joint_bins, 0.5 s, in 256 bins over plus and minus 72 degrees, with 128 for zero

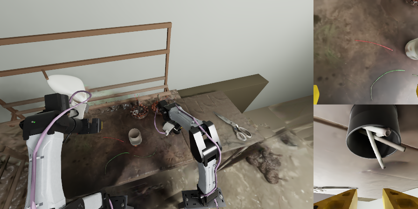R joints 22 116 91 -62 33 -103, 402 -184 96, 26 -49 -83, 83 55 -6, 23. L joints 12 78 98 -82 6 11, 281 295 308, 49 1 -87, 0 -100 -1, 94. Camera -44 -8 817, 65 -4 -76, -7 -100 0

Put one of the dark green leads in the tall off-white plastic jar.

132 125 133 111 77 128 62 128 128 128 128 128 128 255
